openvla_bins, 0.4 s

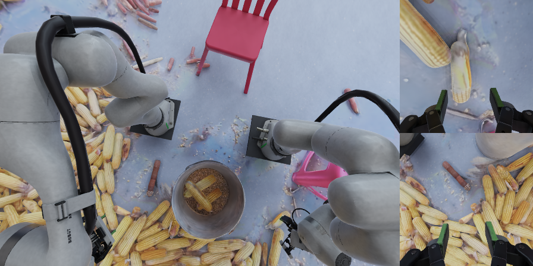R -317 316 634, 14 -2 99, 60 80 -7, 58. L 448 473 967, -11 11 99, -60 -80 2, 66. Camera 1145, 0 -20 -98

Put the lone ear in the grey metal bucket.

128 128 128 128 128 128 164 130 129 130 128 128 130 184
